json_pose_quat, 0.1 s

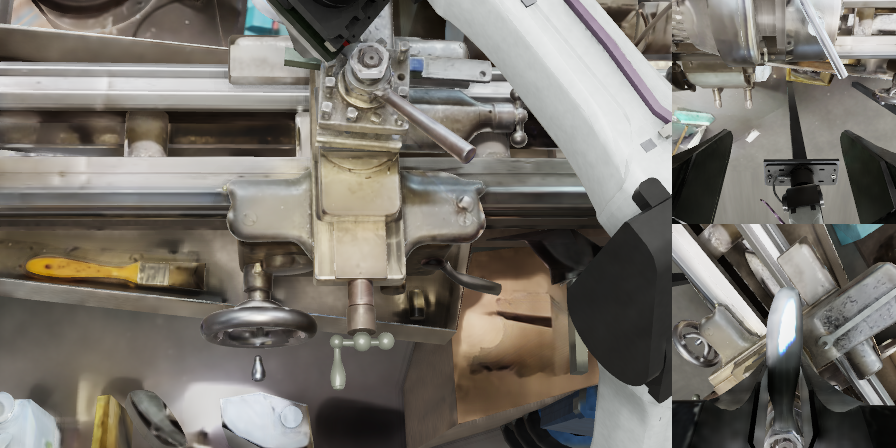R 395 -34 173, 29 39 -88, 80 -60 -1, 23. L 280 326 318, 49 -2 -87, -1 -100 1, 87. Camera 1 7 817, 33 -8 -94, -3 -100 8
{"right": {"position": [0.395, -0.034, 0.173], "rotation": [0.113, -0.868, -0.430, -0.222], "gripper": 0.023}, "left": {"position": [0.280, 0.326, 0.318], "rotation": [0.007, 0.967, -0.002, 0.254], "gripper": 0.087}}

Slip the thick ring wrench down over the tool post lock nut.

{"right": {"position": [0.397, -0.034, 0.175], "rotation": [0.123, -0.864, -0.426, -0.239], "gripper": 0.000}}
